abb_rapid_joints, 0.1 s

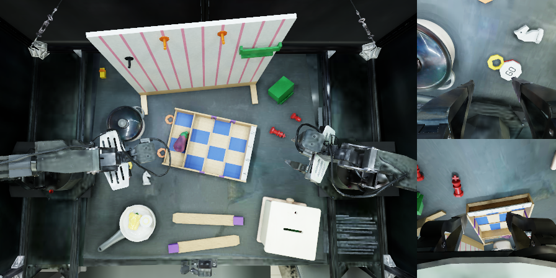R joints -16 -52 65 1 41 8, 55 -264 135, 15 55 -82, -92 37 8, 59. L joints 6 -19 41 1 68 -9, 28 242 116, 2 1 -100, -97 -25 -2, 44. Camera 15 -2 855, 11 -1 -99, 0 -100 1
T_ROB_R: MoveAbsJ [-16.1,-51.6,65.0,0.9,40.7,7.5], vmax, fine, tool0;
T_ROB_R: g_MoveTo 58.6;
T_ROB_L: MoveAbsJ [6.0,-18.5,40.8,1.0,67.8,-9.4], vmax, fine, tool0;
T_ROB_L: g_MoveTo 43.7;

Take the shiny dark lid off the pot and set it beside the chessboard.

T_ROB_R: MoveAbsJ [-15.7,-51.1,65.1,0.4,40.8,8.3], vmax, fine, tool0;
T_ROB_L: MoveAbsJ [15.7,-18.7,40.0,1.1,68.8,-0.1], vmax, fine, tool0;
